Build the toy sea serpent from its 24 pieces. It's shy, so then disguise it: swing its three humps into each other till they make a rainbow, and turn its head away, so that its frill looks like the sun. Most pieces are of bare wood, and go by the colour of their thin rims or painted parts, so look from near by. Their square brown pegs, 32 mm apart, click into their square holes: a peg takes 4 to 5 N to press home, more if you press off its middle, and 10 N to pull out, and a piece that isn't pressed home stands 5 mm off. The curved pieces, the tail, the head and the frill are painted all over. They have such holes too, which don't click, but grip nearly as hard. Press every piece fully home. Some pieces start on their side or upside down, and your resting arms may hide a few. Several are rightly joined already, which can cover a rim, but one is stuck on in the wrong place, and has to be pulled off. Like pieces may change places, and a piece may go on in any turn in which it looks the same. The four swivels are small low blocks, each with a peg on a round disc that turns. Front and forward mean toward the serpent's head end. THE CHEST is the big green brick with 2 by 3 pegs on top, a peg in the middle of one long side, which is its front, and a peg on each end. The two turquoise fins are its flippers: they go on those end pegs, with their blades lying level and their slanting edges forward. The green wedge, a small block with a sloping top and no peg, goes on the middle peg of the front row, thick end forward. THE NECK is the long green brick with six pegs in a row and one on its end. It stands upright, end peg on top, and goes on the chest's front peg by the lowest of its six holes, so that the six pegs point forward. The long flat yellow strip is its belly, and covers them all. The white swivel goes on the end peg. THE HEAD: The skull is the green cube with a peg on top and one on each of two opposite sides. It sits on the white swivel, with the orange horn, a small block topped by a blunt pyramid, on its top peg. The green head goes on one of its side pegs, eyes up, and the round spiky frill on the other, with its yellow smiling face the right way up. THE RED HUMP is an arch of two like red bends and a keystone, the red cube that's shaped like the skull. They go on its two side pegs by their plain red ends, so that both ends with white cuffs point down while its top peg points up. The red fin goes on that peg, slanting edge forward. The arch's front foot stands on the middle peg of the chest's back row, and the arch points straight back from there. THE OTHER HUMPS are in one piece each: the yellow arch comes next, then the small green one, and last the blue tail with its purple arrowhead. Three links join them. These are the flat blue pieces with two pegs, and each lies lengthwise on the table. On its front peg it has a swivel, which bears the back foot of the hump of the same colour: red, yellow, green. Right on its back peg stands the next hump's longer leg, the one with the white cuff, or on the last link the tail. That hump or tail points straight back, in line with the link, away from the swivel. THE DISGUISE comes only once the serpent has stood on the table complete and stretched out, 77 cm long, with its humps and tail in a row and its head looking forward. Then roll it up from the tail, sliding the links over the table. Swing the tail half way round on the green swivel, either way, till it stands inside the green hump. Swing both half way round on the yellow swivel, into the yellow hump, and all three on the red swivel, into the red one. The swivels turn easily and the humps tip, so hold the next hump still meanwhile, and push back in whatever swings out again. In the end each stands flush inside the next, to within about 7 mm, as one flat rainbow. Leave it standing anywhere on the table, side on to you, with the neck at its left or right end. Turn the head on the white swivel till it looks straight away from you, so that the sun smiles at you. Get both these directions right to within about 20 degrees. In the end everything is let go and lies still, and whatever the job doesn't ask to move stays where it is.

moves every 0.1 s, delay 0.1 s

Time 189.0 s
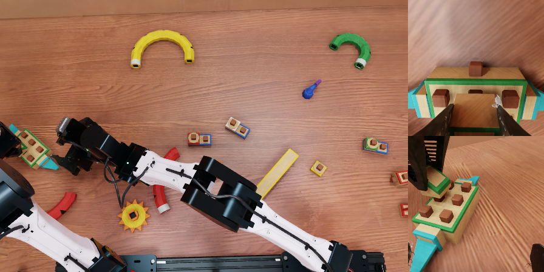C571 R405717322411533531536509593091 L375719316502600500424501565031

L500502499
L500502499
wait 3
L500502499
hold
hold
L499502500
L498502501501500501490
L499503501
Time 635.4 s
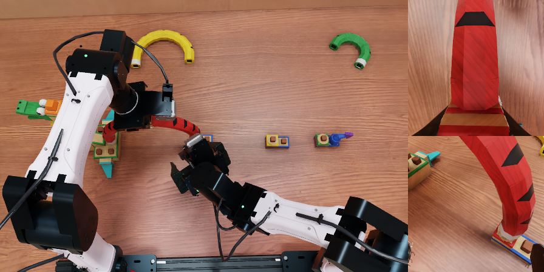C571 R487708310452553570583501556092 L464692325522597502502501400031

hold
hold
L499501500
L499502501
L499503500
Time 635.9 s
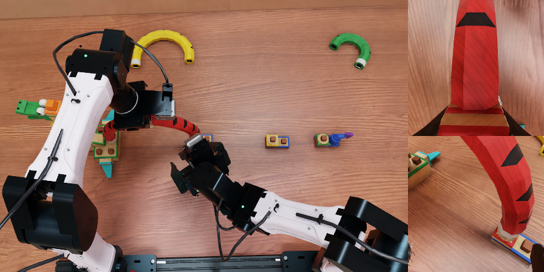C571 R487708310452553570583501556092 L464692325522597503502502400031

L499503498
L498504498
L498505497
L498506497498499498490
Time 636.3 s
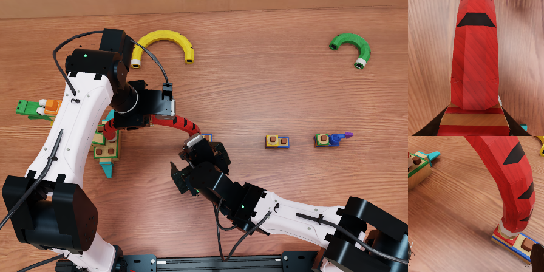C571 R487708310452553570583501556092 L464692326523597504502503400031

L497506496498499498490
L498505496
L498505496
L498504496
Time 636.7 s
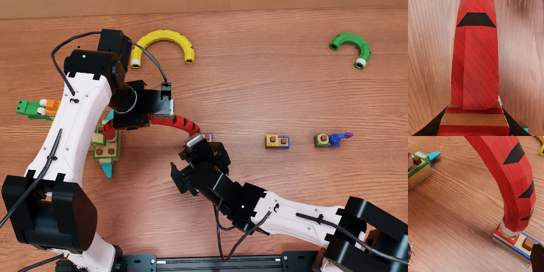C571 R487708310452553570583501556092 L464692326524597504502503400031

L498504496
L498504496
L498504496
L498504496
L497504496
L497503497
L497502497
